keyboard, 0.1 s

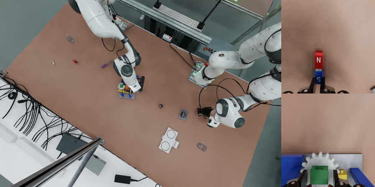R -69 887 226, 4 100 -2, -18 -2 -98, 45. L 528 953 36, -10 97 23, -91 0 -42, 11. Camera 971, 0 98 19, 100 1 0

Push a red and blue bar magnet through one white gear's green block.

R> a2 r12 s1 e3 l1 x1 L> a3 r16 s1 k1 e1 j1 x11
